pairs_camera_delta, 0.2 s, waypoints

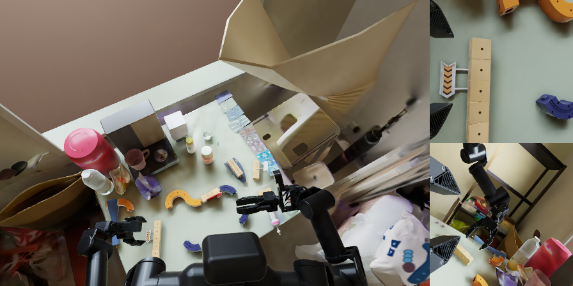R 98 268 1105, -98 19 9, 4 -25 97, 57. L -353 447 1325, 44 35 83, 5 91 -41, 86. Camera 1450, -1 -42 -91

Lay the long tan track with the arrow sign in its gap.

R: position x=+0 y=+0 z=+0 rotation rx=+0.1 ry=+0.0 rz=+0.0 grip=+1 | L: position x=-18 y=+14 z=-8 rotation rx=-1.0 ry=-0.7 rz=+1.5 grip=+1
